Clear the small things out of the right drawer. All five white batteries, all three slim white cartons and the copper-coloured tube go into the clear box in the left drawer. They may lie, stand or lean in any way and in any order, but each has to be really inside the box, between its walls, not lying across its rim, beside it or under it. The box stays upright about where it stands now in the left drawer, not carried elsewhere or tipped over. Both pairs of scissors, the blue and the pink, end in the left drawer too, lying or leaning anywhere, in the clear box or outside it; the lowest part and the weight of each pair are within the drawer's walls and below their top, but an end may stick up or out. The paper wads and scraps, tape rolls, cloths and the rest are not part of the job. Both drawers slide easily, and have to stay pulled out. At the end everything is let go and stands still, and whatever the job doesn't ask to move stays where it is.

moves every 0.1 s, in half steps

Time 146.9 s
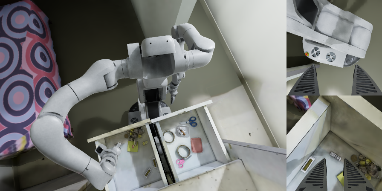C577 R455750216495599514556491582055e416625251 L563835318491592461456531584119e570685400 E500527

R508488503491464493500
R505494507493464495500
R507494509493464495500e484476526
R505494507493464495500e482476528
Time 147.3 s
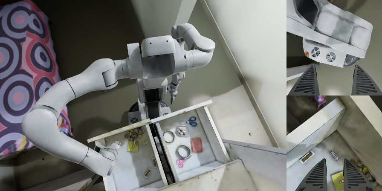C577 R455749217495600508536494593055e412622255 L563835318491592461456531584119e570685400 E500527

R506492503491462495500
R505494505491464495500
R507492507493464495500
R507492505493462495500
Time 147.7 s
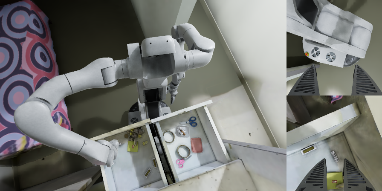C577 R454749219496600501506499600055e407619262 L563835318491592461456531584119e570685400 E500527

R507492505491462495500e465510545
R510492503495478495500e473518530
R511496506
hold
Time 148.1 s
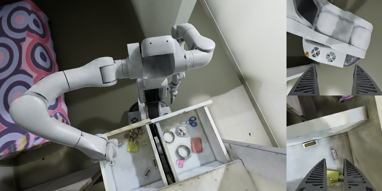C577 R455748219499600498493502600055e403620267 L563835318491592461456531584119e570685400 E500527

hold
hold
R498524498500486500483
R494548497500474500483
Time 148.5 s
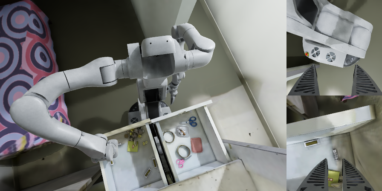C577 R455750218499600497487503599041e403621267 L563835318491592461456531584119e570685400 E500527

R493540505502482500493e492528501
R497534506502494500500e490538500
R499536504
R495536505
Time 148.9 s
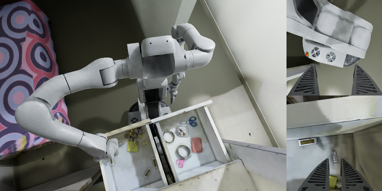C577 R455758219499600498481502598037e402627266 L563835318491592461456531584119e570685400 E500527

R496528497
R499522496e494534501
R498518498e491538505
R495520509
